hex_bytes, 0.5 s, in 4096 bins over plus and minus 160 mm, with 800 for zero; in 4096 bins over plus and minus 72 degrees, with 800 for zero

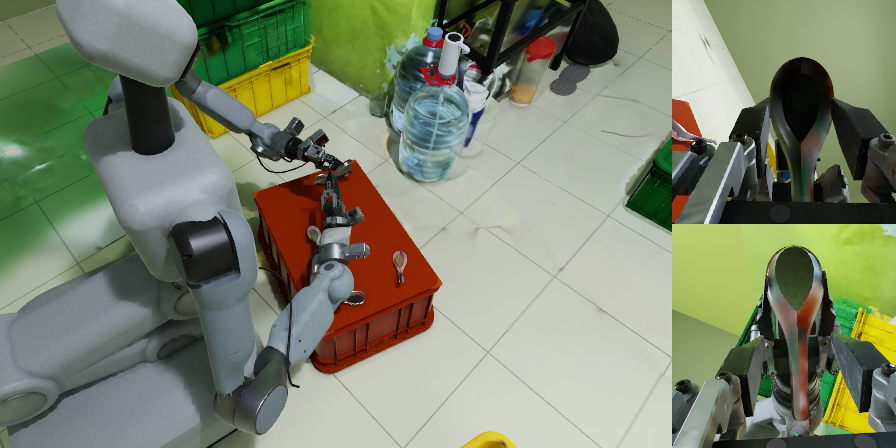R -10 879 838, -2 -24 97, 35 91 23, 45. L 17 861 870, 79 -16 -59, -35 -91 -23, 38. Camera 1318, 0 79 61, 100 0 0

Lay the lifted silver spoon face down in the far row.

8037F8830800800800F26800800800800800800BCF
